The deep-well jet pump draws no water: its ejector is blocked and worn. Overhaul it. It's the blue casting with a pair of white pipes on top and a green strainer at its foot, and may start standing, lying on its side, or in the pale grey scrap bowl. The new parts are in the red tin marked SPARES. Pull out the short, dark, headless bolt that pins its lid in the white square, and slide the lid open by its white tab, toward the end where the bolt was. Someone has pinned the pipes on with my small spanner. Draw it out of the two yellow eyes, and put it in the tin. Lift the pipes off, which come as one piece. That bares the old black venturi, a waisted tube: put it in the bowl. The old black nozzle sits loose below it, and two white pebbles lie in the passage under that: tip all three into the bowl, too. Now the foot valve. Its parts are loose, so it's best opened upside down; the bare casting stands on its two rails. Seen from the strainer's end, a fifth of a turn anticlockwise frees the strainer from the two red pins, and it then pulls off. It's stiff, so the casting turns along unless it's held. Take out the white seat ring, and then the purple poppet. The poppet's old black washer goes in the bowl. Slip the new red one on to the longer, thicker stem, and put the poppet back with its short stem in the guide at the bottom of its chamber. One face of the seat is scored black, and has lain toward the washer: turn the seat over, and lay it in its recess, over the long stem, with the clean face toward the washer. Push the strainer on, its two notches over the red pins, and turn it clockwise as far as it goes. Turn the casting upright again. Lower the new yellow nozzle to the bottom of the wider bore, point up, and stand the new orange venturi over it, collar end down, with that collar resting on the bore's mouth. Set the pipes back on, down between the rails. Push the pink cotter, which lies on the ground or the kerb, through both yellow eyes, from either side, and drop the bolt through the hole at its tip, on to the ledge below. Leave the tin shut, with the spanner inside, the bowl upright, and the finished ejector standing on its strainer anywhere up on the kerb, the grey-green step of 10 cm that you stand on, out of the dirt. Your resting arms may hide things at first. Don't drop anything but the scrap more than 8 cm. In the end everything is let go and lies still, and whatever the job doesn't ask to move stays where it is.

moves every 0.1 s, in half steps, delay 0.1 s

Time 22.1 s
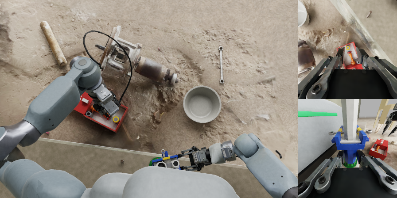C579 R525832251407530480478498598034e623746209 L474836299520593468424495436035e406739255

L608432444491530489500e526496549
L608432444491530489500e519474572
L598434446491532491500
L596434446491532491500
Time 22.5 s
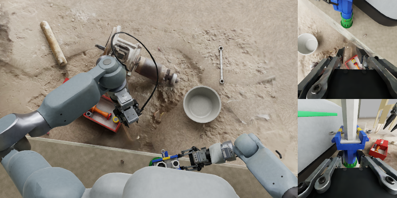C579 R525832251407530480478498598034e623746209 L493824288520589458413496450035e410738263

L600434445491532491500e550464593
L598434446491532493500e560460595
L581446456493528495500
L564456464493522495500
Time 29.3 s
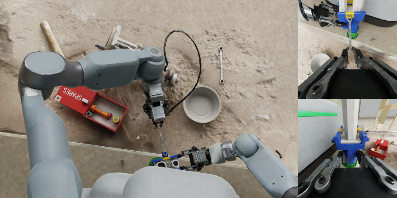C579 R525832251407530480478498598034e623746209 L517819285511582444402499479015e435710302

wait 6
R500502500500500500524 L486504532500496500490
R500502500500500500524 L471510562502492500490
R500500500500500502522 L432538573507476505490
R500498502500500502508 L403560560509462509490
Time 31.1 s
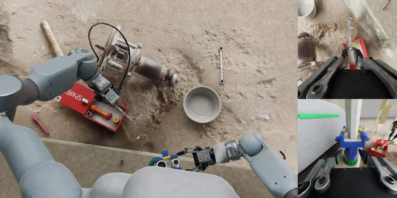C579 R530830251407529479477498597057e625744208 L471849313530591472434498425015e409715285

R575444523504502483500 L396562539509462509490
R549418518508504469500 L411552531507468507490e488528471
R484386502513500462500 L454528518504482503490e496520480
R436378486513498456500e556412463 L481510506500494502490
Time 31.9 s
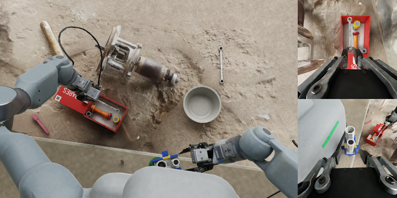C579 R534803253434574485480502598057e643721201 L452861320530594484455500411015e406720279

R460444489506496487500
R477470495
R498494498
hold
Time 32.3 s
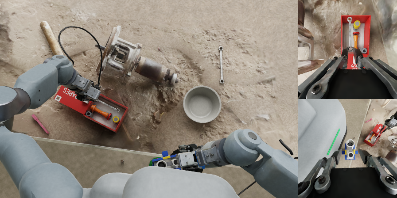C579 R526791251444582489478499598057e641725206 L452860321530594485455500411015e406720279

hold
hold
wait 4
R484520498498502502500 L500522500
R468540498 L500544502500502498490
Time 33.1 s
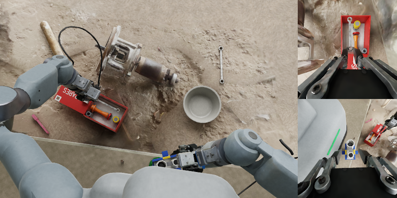C579 R526791251443582489478499598057e641726207 L452861321531594485455500411015e407721279

R459558493 L498558498
R457562491496500500500 L488562501500502500490
R467550490 L486554502
R479536493 L486548502
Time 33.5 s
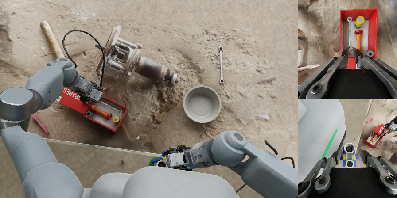C579 R519800251443581488478499598057e636733208 L454870321533593484453501412015e415727280

R489520495 L486532502
R493512495e488512487 L490524499
R498506498500502500460e492508487 L490512499500500502514
R498504498500502500460 L494504499500500500510
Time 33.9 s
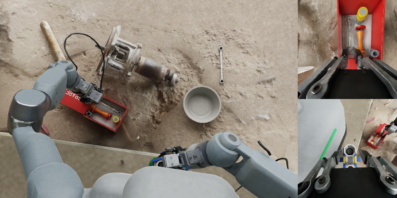C579 R516805250443581487479500598052e633737207 L452877321532593484453501412016e422733280

R500502500500500500460 L496500499500500500508
R500502500500500500467 L496502500
R500502500500500500467
R500502500500500500467
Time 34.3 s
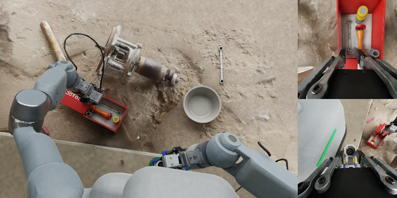C579 R516805250442581488479500598034e632737207 L452878321532593484453501412025e422734280

hold
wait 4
R500480500 L492476503
R500458500 L485454506
R498438502 L472420518
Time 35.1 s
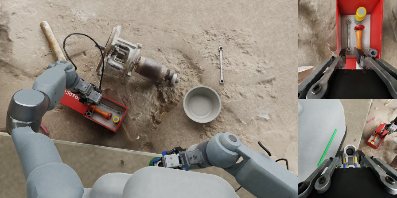C579 R516803249443581487479501598034e633737207 L451875321532593484453500412025e419731280

R498436502 L472402520
R498436502 L445414509507506505517
R498436500e500500504 L421438494512512513517
R498432502e499502508 L401480468514518518513
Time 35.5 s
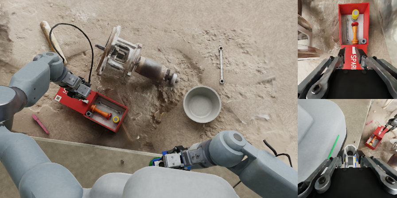C579 R516793249443581487479501598034e634735209 L442861324529594485452501412029e406719279

R496428502 L396510460517520520500e448476452
R533464510502500500490 L393524451517520520500e455486449
R573502517503502496490 L389524453517516520500
R604546526503504490490 L387524453517516522500
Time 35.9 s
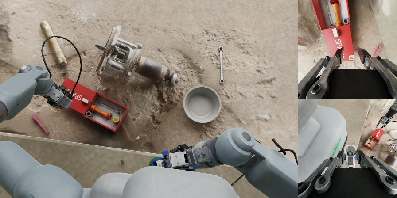C579 R520783250443581488479500598034e637731208 L417861317511599496439504421042e395712269

R608564525501504490490 L387526449515518524500
R616574522501506490490 L385526448515518524500
R615574518501506490490 L385526452517518522500
R616574506499504490490 L400522456512516519500
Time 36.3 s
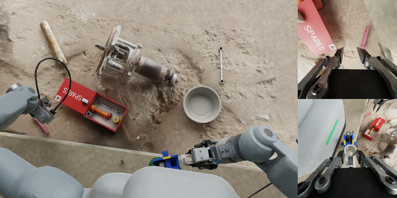C579 R542795255448585491481499598034e645717201 L394866309495599509429502430042e390710263

R615576498499504490490 L415518460510512517500e488508471
R617576484499504490490 L453508482507506509500e493506479
R613576472499504490490 L483502490
R610574456499504490490 L499498508
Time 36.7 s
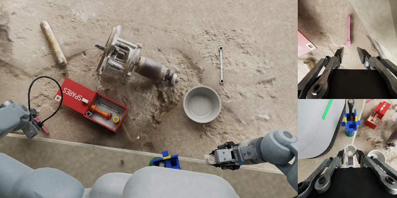C579 R564809255453588493483499599034e649704197 L380869302487598515424499435042e388710259

R606574445501504490490 L499498508
R603572433499504490490 L501498506
R602570425497504490490 L503498506
R599568423499504490490 L503498506
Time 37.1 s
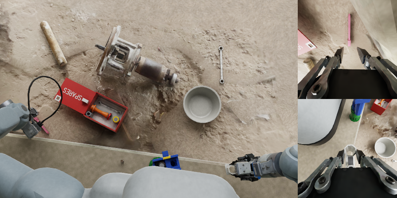C579 R585823245458591495485498599034e652692195 L380869302487598515424500435042e388710258

R599570423499502490490 L503498506
R584558431497502492490 L501498506
R572548445497502492490 L500500504
R541526469
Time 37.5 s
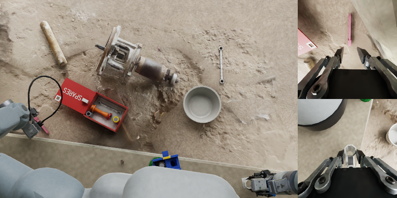C579 R602836233463593496487499599034e652688195 L380869302487598515424500435042e388710259

R513510488
hold
hold
hold
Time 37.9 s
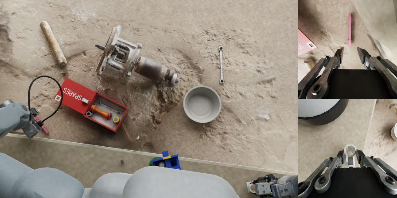C579 R606838230464593495487500599034e652689195 L380869303487598515424500435042e388711259

hold
R498516500 L498522502
R496534500 L496544502500498500500
R498532500 L496556500
R502524500 L488556501498496502500
R504512500500500498523 L484542502
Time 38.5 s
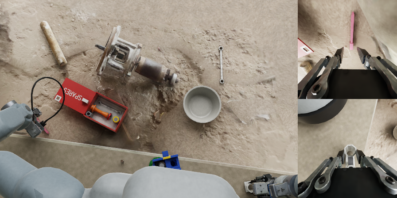C579 R605843230464593495487500599034e651694193 L381876304487598516424501435042e392717260

R502504498500500498523 L486528502
R500500498500500500521 L486512502
R498500498500500500507 L494506501
L498502500500500500460
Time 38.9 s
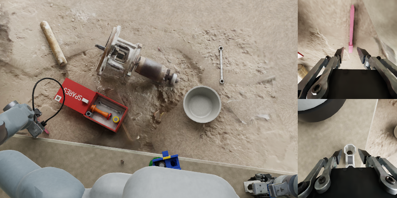C579 R605844230465593496487500599055e651695193 L379883304486598515425499434042e397724262

L500502498500500500460
L501502496500500500469
L502500498500500500489
L500500498500500500489
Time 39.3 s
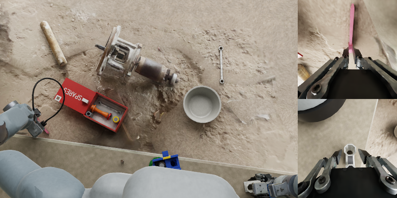C579 R605844230465594496487500599055e651694193 L379883304486598515425500434012e396723262

L500500498500500500489
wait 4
R510468503 L502468498
R519438504 L504434498
R470430518499498508481 L538408499489486505490
R411438527496496519481 L586402494477476509490
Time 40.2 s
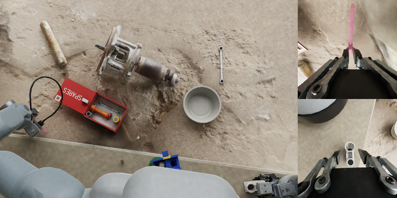C579 R608838230465594496488500599055e652688195 L378877304485598515425499434012e392718261

R378442537497496525486 L634402506476474505490
R379446545499496522495 L626402507477472507490
R376446543499496522500 L617412486473470511490
R376446543501498522500 L620422473471468514490
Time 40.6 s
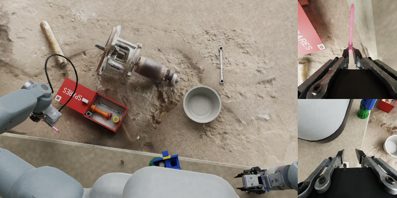C579 R585826236452587491485502599037e652691195 L396855299474596489445476420012e390709264

R380446543500498520500 L622448447471468512490e532534528
R380446541498496520500 L612466430471468512490e537542526
R378444543499496522500e475584491 L597494400471470512490
R381444545499496522500e469590496 L586512395475474511490
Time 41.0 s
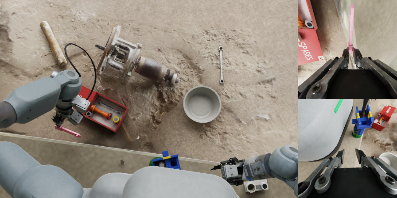C579 R561816243440579488482502598036e649702194 L419846287470588463468454417011e396714270

R380444543499498522500 L574520384473474513490
R380446543499498522500 L572522384473474513490
R397454535498498518500 L561520402479478511490
R417460528500498516500 L548516418483482508490e534530512
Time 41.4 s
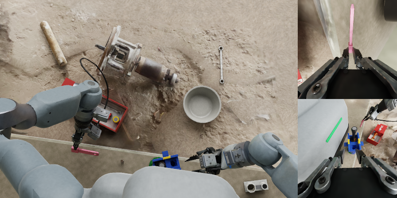C579 R537806250429569485480501598036e643719195 L435849264472577443488438423012e404724273

R458478515501498508500 L523508459491490505490e522510513
R485492506 L501504492
L495500505
hold
